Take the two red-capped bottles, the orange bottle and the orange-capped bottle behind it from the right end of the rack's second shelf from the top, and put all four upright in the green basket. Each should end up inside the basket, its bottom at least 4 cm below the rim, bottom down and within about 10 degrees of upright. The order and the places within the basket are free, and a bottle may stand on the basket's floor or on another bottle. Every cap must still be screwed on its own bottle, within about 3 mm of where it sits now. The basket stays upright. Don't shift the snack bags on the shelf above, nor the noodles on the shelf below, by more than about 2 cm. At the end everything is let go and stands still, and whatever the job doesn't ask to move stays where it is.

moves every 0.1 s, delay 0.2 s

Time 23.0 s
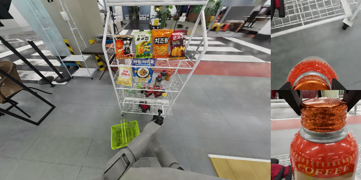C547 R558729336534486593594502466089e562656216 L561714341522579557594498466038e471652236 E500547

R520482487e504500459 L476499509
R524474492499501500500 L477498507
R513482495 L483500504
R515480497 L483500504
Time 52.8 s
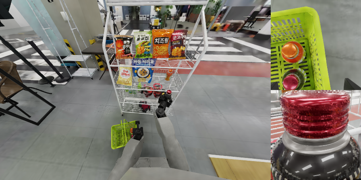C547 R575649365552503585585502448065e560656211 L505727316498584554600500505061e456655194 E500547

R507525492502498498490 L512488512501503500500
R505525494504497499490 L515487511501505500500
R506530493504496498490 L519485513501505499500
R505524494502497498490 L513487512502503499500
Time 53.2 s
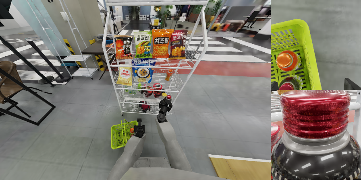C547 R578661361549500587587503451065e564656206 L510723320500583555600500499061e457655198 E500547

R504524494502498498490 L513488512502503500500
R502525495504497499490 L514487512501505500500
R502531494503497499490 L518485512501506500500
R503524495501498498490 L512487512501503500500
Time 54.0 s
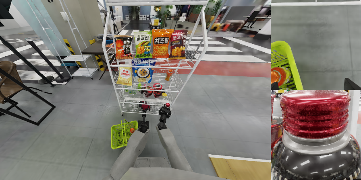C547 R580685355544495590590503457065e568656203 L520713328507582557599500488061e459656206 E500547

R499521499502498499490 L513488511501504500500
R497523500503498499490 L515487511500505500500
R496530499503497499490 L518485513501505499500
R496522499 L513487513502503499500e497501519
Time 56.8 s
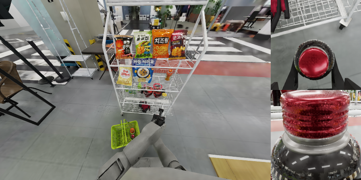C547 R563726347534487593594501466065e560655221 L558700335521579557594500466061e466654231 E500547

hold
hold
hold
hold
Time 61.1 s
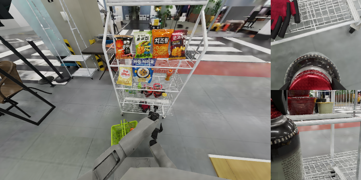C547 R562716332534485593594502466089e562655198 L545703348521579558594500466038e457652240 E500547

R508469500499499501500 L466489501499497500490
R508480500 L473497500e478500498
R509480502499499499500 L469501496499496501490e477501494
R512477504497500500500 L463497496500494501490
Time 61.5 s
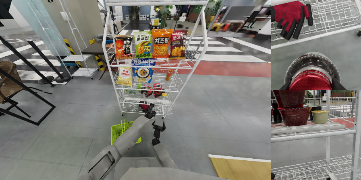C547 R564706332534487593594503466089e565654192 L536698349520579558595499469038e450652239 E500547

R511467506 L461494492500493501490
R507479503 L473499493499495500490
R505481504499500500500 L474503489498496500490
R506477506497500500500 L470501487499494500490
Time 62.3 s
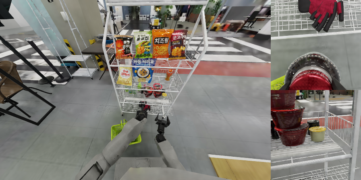C547 R570685337534492594594502466089e571653185 L512693344508579561599500486038e440653227 E500547

R505468511 L463496485500491500490e496504469
R505477507 L475502487499495500490e501504475
R506480508499500501500 L474505486498495501490
R506477512497500501500 L473504483498494500490
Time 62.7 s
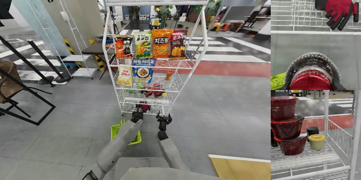C547 R571676340534495594594502466089e572653185 L499690341502578563600500497038e437653219 E500547

R507468515 L468498482499493500490
R505475511500499500500 L472500489499494502490e501502477
R506479511499499501500e498503506 L472503488499496501490e501501476
R507476514e497503510 L472503484499496500490
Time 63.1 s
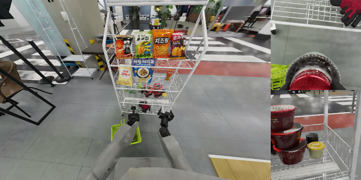C547 R573666345534498594594502466089e573653187 L489689336497579561600500504038e436653210 E500547

R508472516498501501500 L471502480499496499490
R503478513 L477505485499497500490
R503477515 L472506486499497501490e496498478
R506477517499499501500 L468503485e495497475
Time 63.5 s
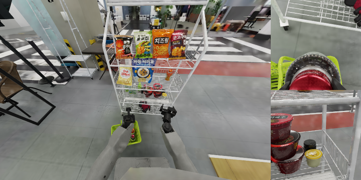C547 R576657350534501594594501466089e574654191 L480689331495579561600499510038e434653202 E500547

R508473519498500501500 L465501482499497501490
R506479513 L480506483
R505477515500500501500 L478507483498499501490
R506476518 L471504484
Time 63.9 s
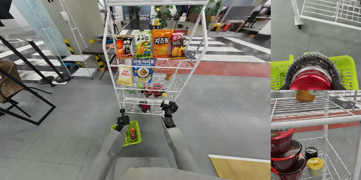C547 R578648356534502594594501466089e574655197 L469689326491579561599500514038e431651194 E500547

R508473520499500501500 L462502483500498501490
R505479515 L471505486e487493482
R505479517500499500500 L475507485499499501490e490493482
R506480522 L474506483499499499490
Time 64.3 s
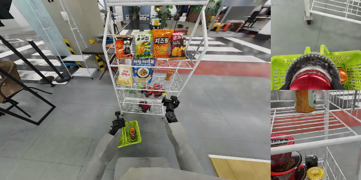C547 R581639362534505594594502466089e574656205 L456689322489579561599501517038e425648187 E500547

R507478526498500501500 L469507480498499499490
R507481519 L472506485
R505484522 L478518488498499502490
R505489528 L481526491498499500490
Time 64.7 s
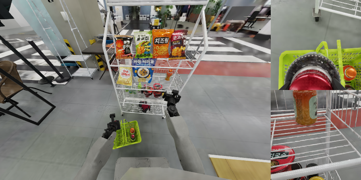C547 R584632370534507594594501466089e574656215 L446690316488579560598500519038e421645181 E500547

R506490534 L478533488497499500490
R505487536 L482538490497499501490
R505489536500500500500 L488541494497499501490
R504494536 L495541498496500500490
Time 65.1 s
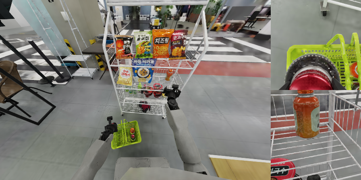C547 R585628381533507594594501466089e574655226 L441700313489580558598499520038e418643180 E500547

R502497524 L499525501
R502498523 L497523503
R502499524 L497526503499500500490
R503503525 L496528501
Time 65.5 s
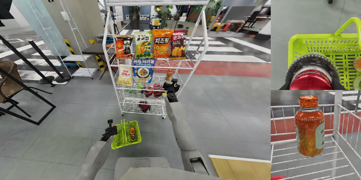C547 R586625392534508594594501466089e574652238 L441712313489582556598499520038e417643181 E500547

R502499521 L497524499
R500497517 L498518500499500500490
R500499513 L498515500
R500501510 L497512501
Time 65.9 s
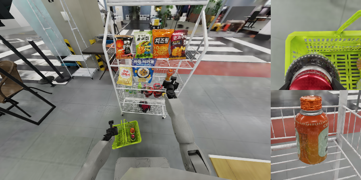C547 R588627401534508594594500466089e574650245 L441721313489583554598500520038e418644184 E500547

R500500508 L498511501499500500490
R499501508 L498510500
R499500508 L498510500
R499500508 L498510500
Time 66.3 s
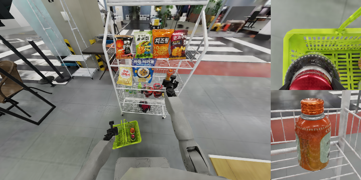C547 R588627404534509594594500466089e574649248 L441725313489584553598500520038e419645185 E500547

R500500507 L498510500499500500490
R499500504 L498506499
L498503499
L498502499
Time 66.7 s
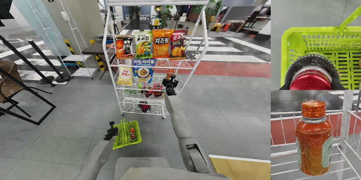C547 R588627406534508594594500466089e574648250 L441728313490584553598500520038e420645186 E500547

L498502499
L498502499
L498502499
L499502499
L499502499
L499502499
L499502500
L499502500
L500502500
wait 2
R503506507 L500515502498500500490
R505510514 L500528504496500500490
R506513519 L499536506495500499490
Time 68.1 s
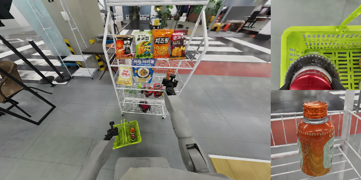C547 R588627407533508594594501466089e574648251 L440729313490585552598500520038e420646188 E500547

R507512521 L501537507496500499490
R507511521 L502535509497500499490
R508510521 L503534510497500500490
R508509521 L505535510497500500490
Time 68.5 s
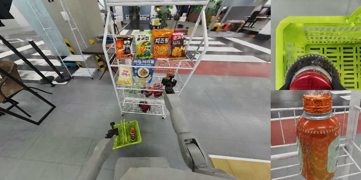C547 R590632415533508594594501466089e574645257 L439744315490588546598500520038e423648195 E500547

R509509521 L505535510498500499490
R508506520 L507535510498500499490
R508503519 L507535509e523509525
R508501518 L508534510499499500490e524509526
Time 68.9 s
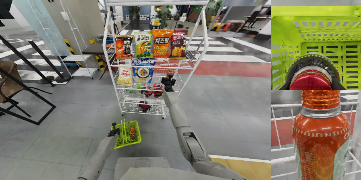C547 R592636423533509594594501467089e574641264 L440759317492590542598500520038e429651204 E500547

R508501518 L512534508
R509501519 L509534508499500499490
R508500518 L506528507
R508499515 L503522505
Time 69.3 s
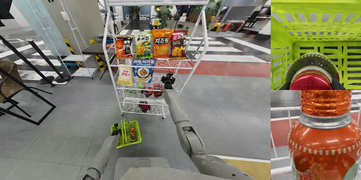C547 R594636430533509594594501467089e574637270 L444773319492591541598499520038e436653213 E500547

R506499508500500500460 L502511504501500501519
R504501503500500500460 L502504502500500501519
R503502500500500500460 L502501501500500500517
R503501499500500499460 L502502499
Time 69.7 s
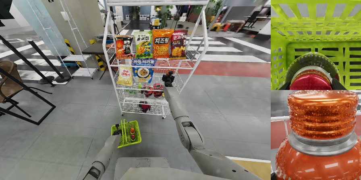C547 R595635435533508594594502467065e574634275 L444778321492591541598500520052e439654219 E500547

R502501499500500499460 L502504496
R503502500500500499460 L502504496
R503502500 L501503497
R503501500 L501502498
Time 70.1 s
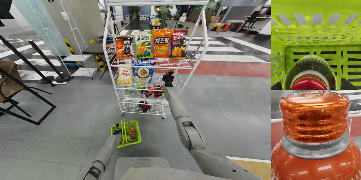C547 R595635435532508594594502467065e574634275 L444777321492591541598499520055e440654220 E500547

L500502498
R500490493 L498489498
R499479487 L496475498
R498481475 L495467495502501500500
R498487467 L485468490503500501500
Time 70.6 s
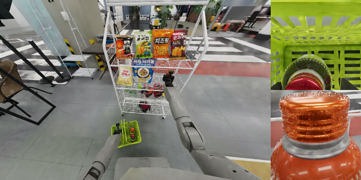C547 R595634432532510594595501468065e575636272 L447772322493591541598498520055e438654216 E500547

R498490466 L484472487
R497497465 L487472486501500501500
R497497464 L491469489503501501500e488496469
R497496464 L493467491504501501500e490495470
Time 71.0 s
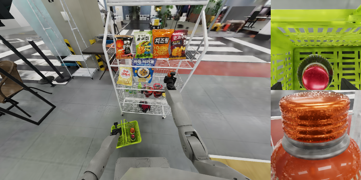C547 R594631419532510594595501468065e576643260 L442759319492589544598499520055e431652205 E500547

R498496464 L494469489503500501500
R498497463e496515467 L497468489503500501500
R498497464e495514468 L498468490503500501500
R497498464 L500467492503500501500
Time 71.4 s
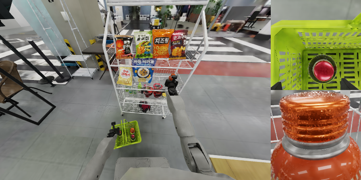C547 R594631404532510594595501468065e577649247 L440744317491586550598499520055e427650195 E500547

R493497464 L502466494503501501500
R493497464 L505466495503501500500
R495498464 L508468496503500500500
R495499463 L511468498
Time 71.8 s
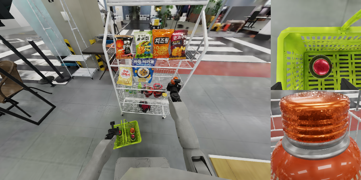C547 R593630390532510594595501468065e577653234 L441730315490584554598499520055e424648187 E500547

R497500464 L514469499502501501500
R498508466 L519471503502502500507
R499515469502501500490 L524475504501502500507e510504497
R498518471503501499490 L525476505501502500500
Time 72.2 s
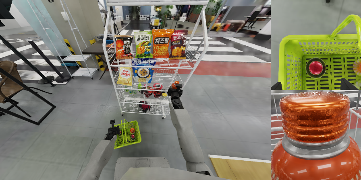C547 R592632376532510594595501468065e577655220 L445717316489582556598500519058e425647183 E500547

R499524478503501499490 L531482508501504500500
R499529484504500499490 L535488509500506500500
R499530488504500499490 L533489512500505500500
R499532488503500499490 L532490514501505500500
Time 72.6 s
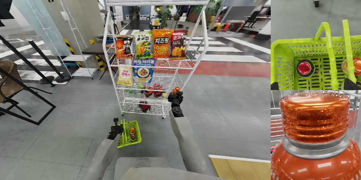C547 R592642367533506594594501467065e577656209 L457710317492582557599500514061e428648184 E500547

R498533489504500499490 L534491514501505500500e506507518
R499532491504500499490 L534492512500505500500
R497533491503500499490 L532492513500506500500
R495532492503500499490 L534493513500506500500
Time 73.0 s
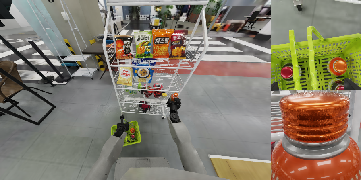C547 R592656362534502594594501466065e577656203 L471707321496582557600500506061e432651190 E500547

R495531492503500499490 L532493513500505500500
R494532493503500499490 L534493513499505499500
R493532493504500499490 L534493513500505500500
R492531494503500499490 L534493513500505500500e508505523
